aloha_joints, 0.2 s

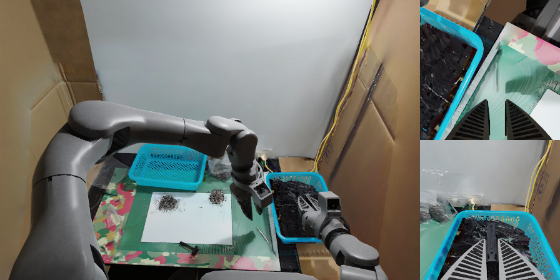R joints -112 7 4 -150 -19 -58 25, 505 -234 113, 88 8 -47, 10 -100 1, 15. L joints -15 23 112 -101 -15 14 -57, 461 -70 91, 4 -21 -98, -52 83 -20, 25. Camera -108 47 878, 76 4 -65, 5 -100 0
[-0.266, 0.410, 1.956, -1.771, -0.260, 0.237, -0.995, 0.21, -1.961, 0.130, 0.075, -2.625, -0.335, -1.009, 0.441, 0.12]

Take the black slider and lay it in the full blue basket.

[-0.241, 0.360, 1.949, -1.705, -0.278, 0.221, -1.023, 0.20, -1.977, 0.138, 0.093, -2.600, -0.323, -0.970, 0.441, 0.00]
